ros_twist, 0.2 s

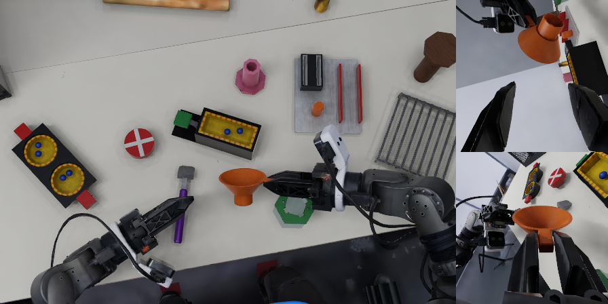R 250 -68 114, 33 90 -28, 50 -42 -76, 12. L 247 70 110, 39 -92 2, 26 9 -96, 51. Camera 77 36 958, 26 -5 -96, -20 -98 0

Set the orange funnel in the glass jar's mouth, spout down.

right_twist: {linear: {x: -0.085, y: -0.078, z: -0.006}, angular: {x: -0.55, y: -0.89, z: -0.25}}
right_gripper: {position: 0.000}
left_twist: {linear: {x: 0.000, y: 0.000, z: 0.000}, angular: {x: 0.00, y: 0.00, z: 0.00}}
left_gripper: {position: 0.052}
